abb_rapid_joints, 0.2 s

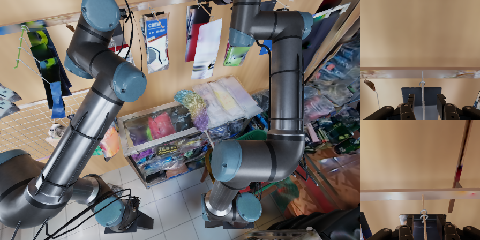R joints 87 -80 49 -118 -70 169, 683 -119 764, 83 29 -48, 33 -94 0, 38. L joints 48 -99 66 -99 -40 139, 564 251 750, 83 29 -48, 33 -95 -1, 38. Camera -97 7 1092, 54 -2 -84, -3 -100 1
T_ROB_R: MoveAbsJ [86.9,-80.4,48.7,-117.8,-70.4,168.9], vmax, fine, tool0;
T_ROB_R: g_MoveTo 38.4;
T_ROB_L: MoveAbsJ [48.2,-98.6,66.1,-98.5,-39.8,139.0], vmax, fine, tool0;
T_ROB_L: g_MoveTo 37.9;

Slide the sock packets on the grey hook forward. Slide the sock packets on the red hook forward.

T_ROB_R: MoveAbsJ [88.9,-73.6,41.9,-115.0,-72.5,169.3], vmax, fine, tool0;
T_ROB_R: g_MoveTo 38.0;
T_ROB_L: MoveAbsJ [57.3,-91.9,63.5,-106.7,-47.8,146.4], vmax, fine, tool0;
T_ROB_L: g_MoveTo 37.6;
